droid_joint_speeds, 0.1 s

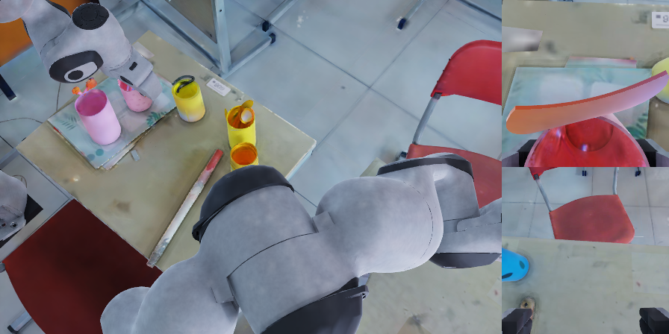R joints -18 19 -9 -121 23 152 -3, 557 -583 197, 28 1 -96, 5 -100 0, 78. L joints -3 11 -1 -156 16 175 20, 419 262 90, 14 1 -99, 9 -100 0, 63. Camera 35 -452 1149, 34 29 -90, 64 -76 0

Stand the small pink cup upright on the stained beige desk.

[0.00, 0.00, 0.00, 0.00, 0.00, 0.00, 0.00, 0.00, -0.12, -0.69, -0.36, -0.19, -0.41, -0.50, 0.06, 0.28]
